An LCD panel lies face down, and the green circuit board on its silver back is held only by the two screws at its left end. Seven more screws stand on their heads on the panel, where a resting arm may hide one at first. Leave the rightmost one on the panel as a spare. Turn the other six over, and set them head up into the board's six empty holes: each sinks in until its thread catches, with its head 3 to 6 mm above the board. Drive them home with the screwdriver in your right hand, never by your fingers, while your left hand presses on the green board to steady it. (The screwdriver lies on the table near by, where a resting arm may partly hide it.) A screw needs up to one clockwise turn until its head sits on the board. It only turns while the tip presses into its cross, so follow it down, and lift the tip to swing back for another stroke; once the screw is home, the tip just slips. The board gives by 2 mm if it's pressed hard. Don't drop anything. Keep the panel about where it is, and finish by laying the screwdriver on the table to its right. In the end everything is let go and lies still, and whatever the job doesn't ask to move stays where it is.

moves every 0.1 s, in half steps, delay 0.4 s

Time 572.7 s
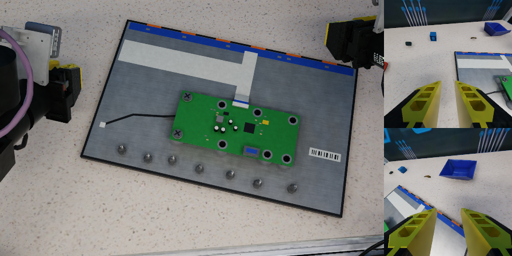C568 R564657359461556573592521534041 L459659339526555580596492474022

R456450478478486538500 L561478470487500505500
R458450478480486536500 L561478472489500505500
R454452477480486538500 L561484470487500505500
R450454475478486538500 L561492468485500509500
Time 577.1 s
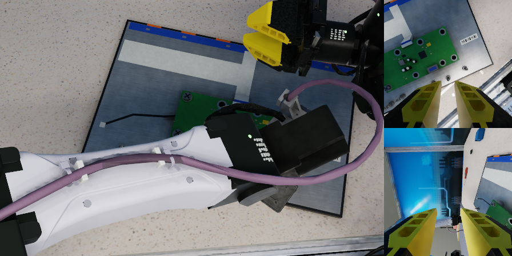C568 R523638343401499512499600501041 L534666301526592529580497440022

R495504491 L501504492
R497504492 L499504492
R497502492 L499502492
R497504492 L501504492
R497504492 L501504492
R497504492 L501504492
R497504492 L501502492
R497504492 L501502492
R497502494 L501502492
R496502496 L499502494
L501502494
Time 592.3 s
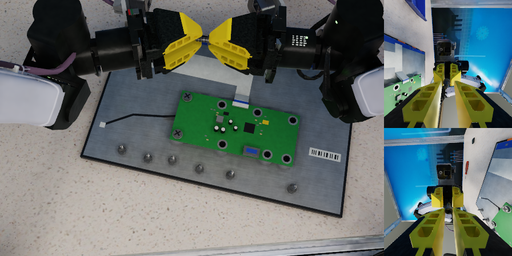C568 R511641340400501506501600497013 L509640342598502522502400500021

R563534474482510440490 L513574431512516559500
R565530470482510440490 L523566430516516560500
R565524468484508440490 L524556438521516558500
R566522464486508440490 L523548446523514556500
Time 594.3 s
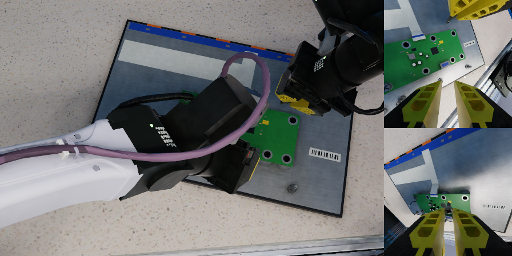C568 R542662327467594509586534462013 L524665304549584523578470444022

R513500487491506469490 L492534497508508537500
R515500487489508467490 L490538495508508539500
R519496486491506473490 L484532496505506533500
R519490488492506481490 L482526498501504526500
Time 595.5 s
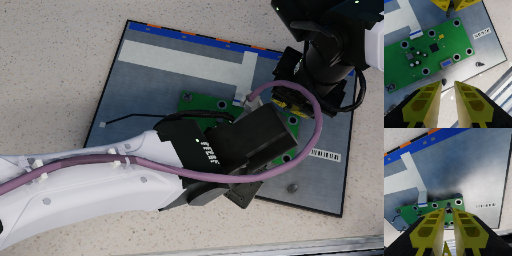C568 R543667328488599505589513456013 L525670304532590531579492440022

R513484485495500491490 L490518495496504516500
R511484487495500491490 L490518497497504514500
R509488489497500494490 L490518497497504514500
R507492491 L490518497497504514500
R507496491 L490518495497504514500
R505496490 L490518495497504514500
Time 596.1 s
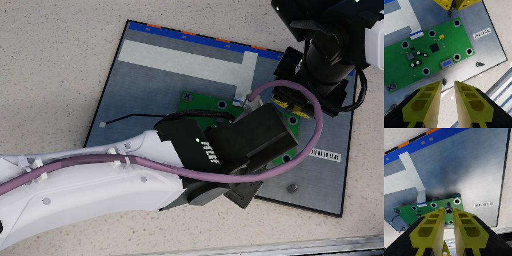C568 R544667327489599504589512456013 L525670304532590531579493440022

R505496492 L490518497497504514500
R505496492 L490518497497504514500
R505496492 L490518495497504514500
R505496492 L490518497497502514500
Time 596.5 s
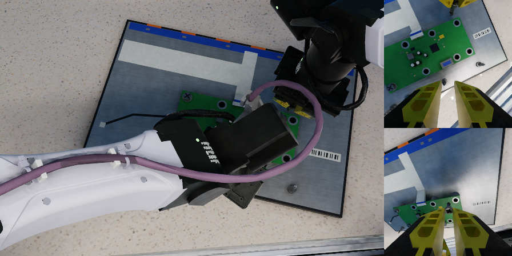C568 R544666327491600504589510455013 L525670304532590531579493439022

R505496492 L490518497497502514500
R503496494 L490518497497502514500
R502496496 L490518495497502514500
R500494498 L490518497497502514500
R500494500 L490518495497502514500
R500494500 L492514495497504512500
R500494502 L492512497497504512500
R500494502 L494512497497504510500
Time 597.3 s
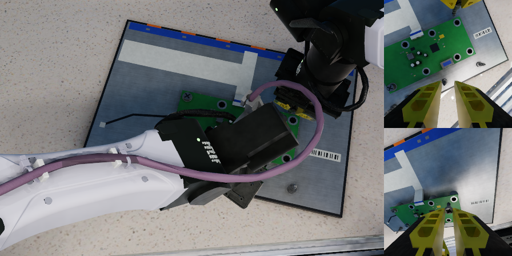C568 R544666326492600503589508455013 L525671304531590531579493439022

R502500500500500498490 L488522495497502514500
R506504499498500496490 L484534494496502518500
R506508499497500494490 L482542494494502520500
R506510499497500494490 L481546492494502522500
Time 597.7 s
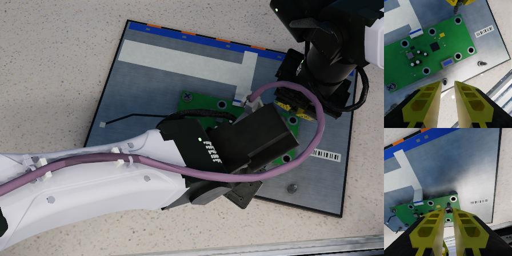C568 R545666326492600502589508455013 L525671304530590530579494439022

R504510498496500496490 L483536492494502518500
R504514498494500495490 L485530492494502518500
R502516496494500495490 L485528492494502516500
R502518496492500495490 L485532492494502516500
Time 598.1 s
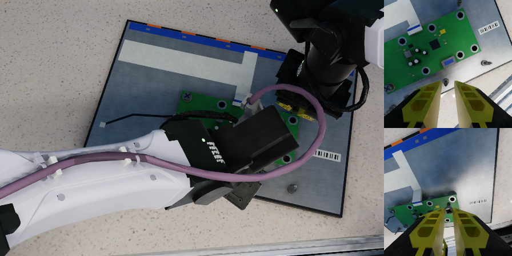C568 R545666326493600502589507455013 L524674304527592530579496439022

R502514498494500495490 L487528493494502516500
R502512498494500495490 L487522493497502514500
R502510498 L489518493497502512500
R502510498 L492508495497502508500
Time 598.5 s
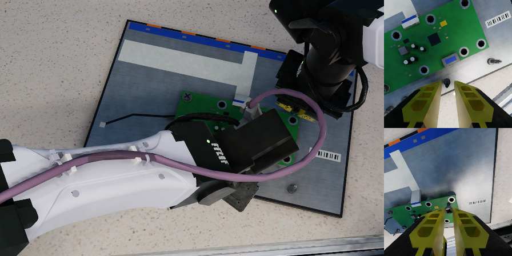C568 R546667326495600502589506455013 L523677303524593528580498440022

R502512496 L494504497498500502500
R502512496 L496502498
R502512496 L496502498
R502512496 L496502498
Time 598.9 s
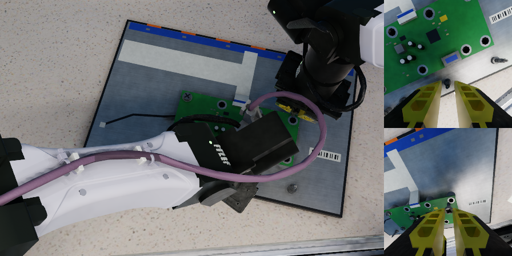C568 R546667325495600501589504455013 L523678303523593528580498439022

R504512496 L496502498
R502510498 L496502498
R502508498 L496502498
R502506498 L496502498
R502504498 L496502498
R502504498 L496502498
R502504498 L496502498
R502504498 L496502498
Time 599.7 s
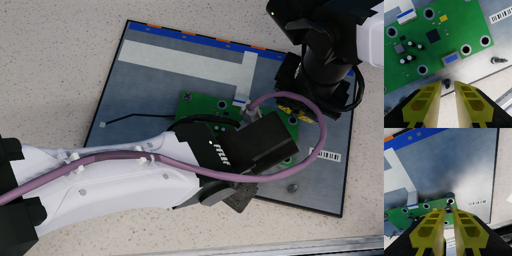C568 R546668325496600500589503455013 L523678303523593528580498439022

R502504498 L496502498
R502504498
R502504498
hold
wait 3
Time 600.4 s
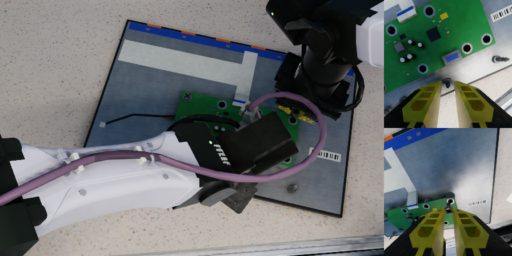C568 R546668325496600499589503455013 L522678303522594527580499439022

R502510496496500498490
R504518496494500497490
R505522494492500495490
R505522494492500495490
R502520496492500495490
R502520498494500497490
R500516498494500497490
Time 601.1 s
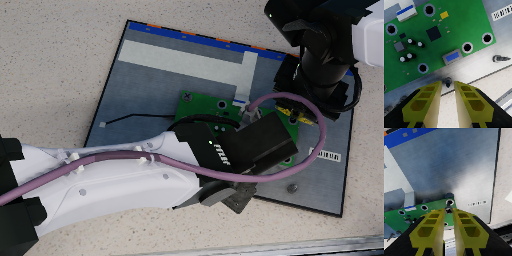C568 R546670325498600497589501455013 L522678303522594527580499439022

R502514498494500497490
R502518498492500495490
R502520496492500495490
R502520496492500497490
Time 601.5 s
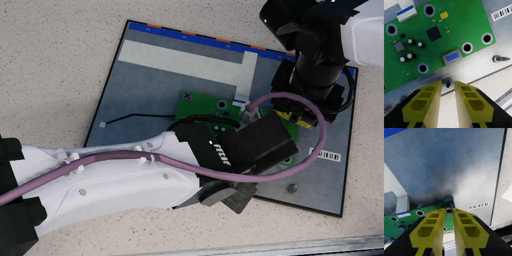C568 R546673325500600494589498455013 L522678303522594527580499439022

R502520496
R502520496
R502520496
R502520496
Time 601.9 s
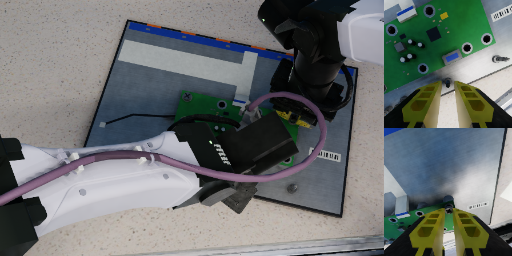C568 R546673325501600493589496455013 L522678303522594527580499439022

R502520496
R502520496
R502520496
R502514496496500498514 L500500500502500500478
R502506496496500498507 L500500500502500500478
R502494496496500498505 L500498500500500498493
R500474498 L500494500500500498495
R500458502504498517500 L498478500495496485495
R497446506509496531500 L498460502489492471495
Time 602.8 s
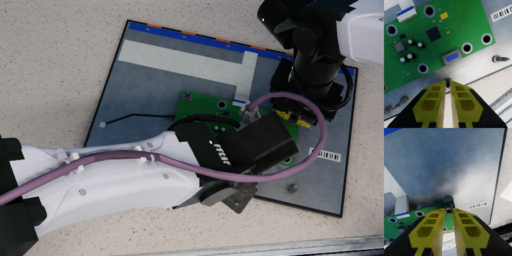C568 R546674325501600492589495455018 L522678303522594527580499439006

R491432507516492546500 L493440505486490458495
R487428507517492554500 L489422515485486450495
R475432510518488560521 L492416523483484444495
R462438516518486562521 L494420524483486444495
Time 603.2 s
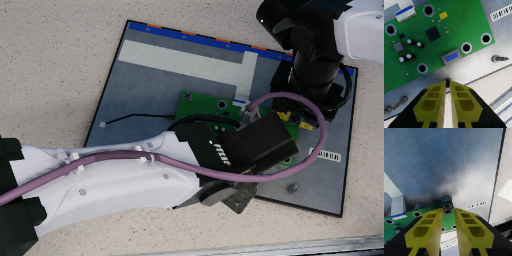C568 R547673324501600491589495456020 L522678302523594526579497439006

R454440522520484562512 L492430525481488444495
R445438527522484564500 L489434527481488444495
R441438528524484565500 L489436531481490442495
R437438532526484567500 L491434533483490442495
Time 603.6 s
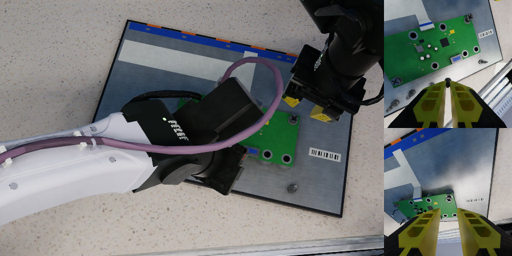C568 R548663325481598498589516456034 L519668306540589521581476447006

R434438534528486567500 L490434537484492440495
R432436536530486569500 L492432537486492440495
R430434539532486569500 L490434539486492438495
R428432541535486570500 L490434541488494439495
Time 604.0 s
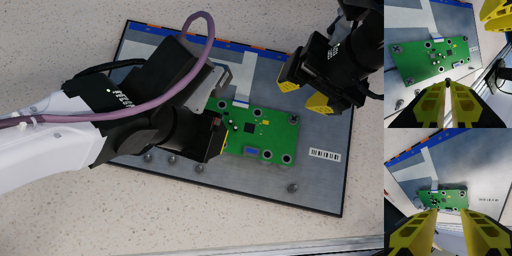C568 R543657328459591501583539460040 L515661312557580516578453458006

R426430543535486572500 L488434543488494439495
R428430541535488572500 L488434545488494439495
R428428543535488572500 L488444545488494441495
R428430543533488572500 L487456547485494442495
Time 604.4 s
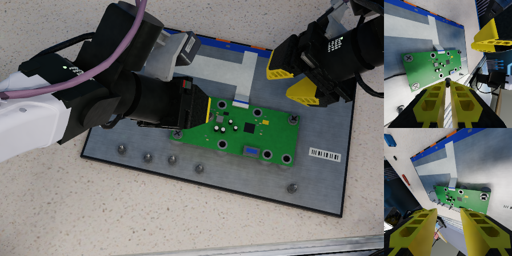C568 R536654331437578505572560466040 L511656320573566515567432471006

R430434539533488570500 L489464547485496444495
R434438534532488565500 L490464543487496449495
R445440525529488555500 L495464532492498455495
R448434517531486551500 L498464526494500459495
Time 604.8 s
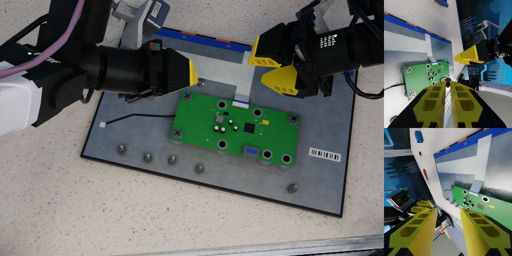C568 R527650335419558510554580474040 L507648330587546518549415481006

R453436510532484547500 L500468520495500463495
R459442504530484545500 L498474518497500468495
R466446499526486539500 L497478514499498472495
R474446496527486533500 L495480508500500478495
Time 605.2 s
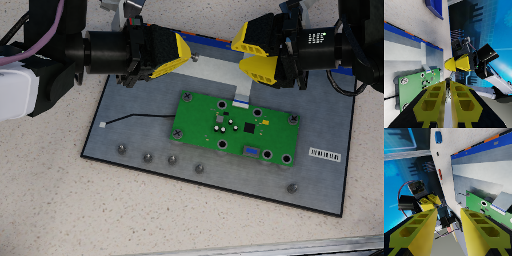C568 R520649340408537514534592479040 L505645338594529520531405492006

R477446492529486535500 L500482504498498476495
R479452492529486537500 L504484502497496474495
R477458488526486539500 L508490501495496469495
R479454484527486537500 L508488499497496474495
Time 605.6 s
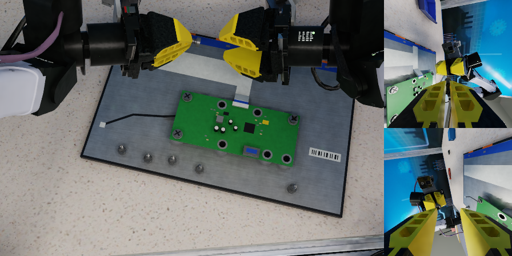C568 R516647343404523514520597484040 L505643342596517521518402497006

R486446483529488529500 L504484498502496480495
R494444479528488521500 L501478494505496486495
R498450480525490516500 L501482492507498491495
R498462478521490512500 L501492492505498494495
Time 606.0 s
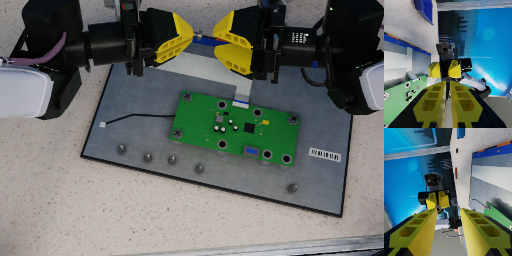C568 R513647344402511514509599487040 L506643344597508523507400503006

R498468478519490510500 L501498490505498494495
R500474478517490508500 L501500490504498496495
R498476480517490508500 L501502490
R498476478517490508500 L499504490
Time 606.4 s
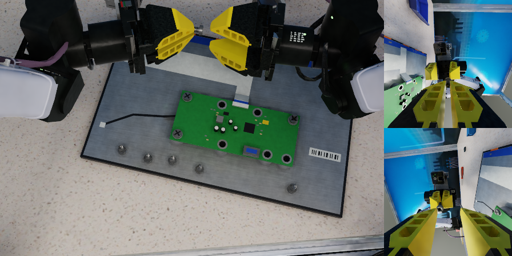C568 R512644345401503513502600491040 L506641345597502524502400503006

R498476480515490508500 L499504490
R500478480515490508500 L501504490
R500478480516490506500 L501504492
R498478480516490506500 L501504492
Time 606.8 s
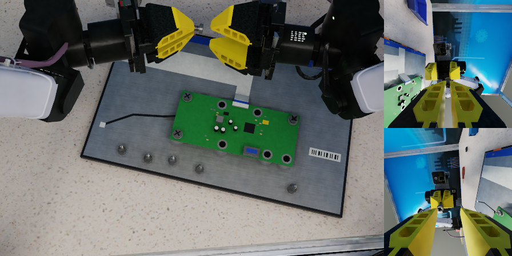C568 R512643345401502513501600492040 L506640345597501524501400502006

R498478480516490506500 L501504490
R500478480516490506500 L501504490
R500478480516490506500 L501504490
R498478480516490506500 L501502490
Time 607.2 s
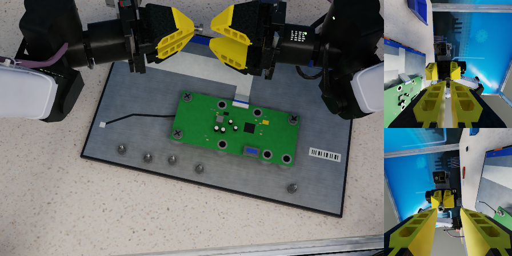C568 R512643344401502513501600492040 L506640345597501524501400502006

R500478480516490506500 L501504492
R500478480516490506500 L501502494
R500478480516490506500 L500500496
R500478482516492506500 L500500496
R500478482516492506500 L500502496
R500480484516492506500 L500502496
R500478484516494506500 L500502496
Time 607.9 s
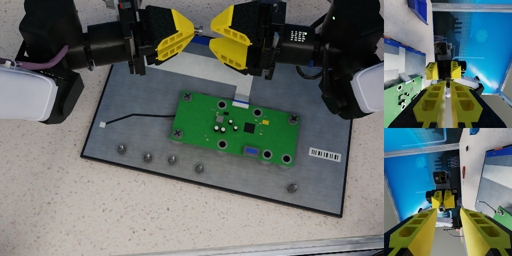C568 R512643344401502513501600492040 L506640344597501524501400502006

R499478486516494506500 L500502496
R499478486516494506500 L500502496
R499478486516494506500 L500502496
R499478486516494506500
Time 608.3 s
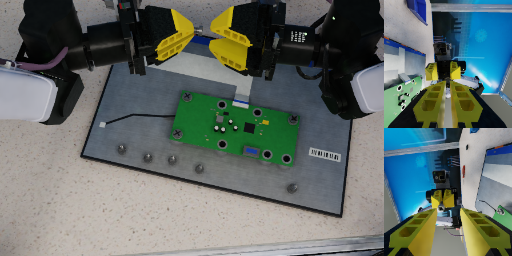C568 R512643344401502512501600492040 L506640344597501524500400501006

R499478486516494506500
R499478486516494506500
R499478486516494506500
R499480488516494506500
